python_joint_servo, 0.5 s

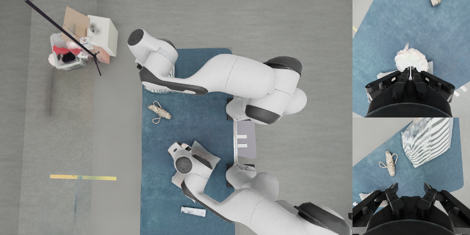R joints 41 16 -60 -103 15 95 -42, 524 -368 303, -23 11 -97, -46 -89 0, 75. L joints -15 -4 -10 -144 1 138 -25, 409 66 160, -2 3 -100, -71 -70 -1, 4. Camera 449 -99 1078, 0 -7 -100, -100 -3 0
right.servo_j([0.708, 0.278, -1.050, -1.793, 0.268, 1.663, -0.736])
right.gripper.move(0.075)
left.servo_j([-0.254, -0.075, -0.174, -2.520, 0.011, 2.413, -0.434])
left.gripper.move(0.004)

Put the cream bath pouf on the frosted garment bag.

right.servo_j([0.699, 0.314, -1.015, -1.804, 0.302, 1.698, -0.726])
left.servo_j([-0.209, -0.286, -0.072, -2.708, -0.047, 2.377, -0.236])
left.gripper.move(0.000)
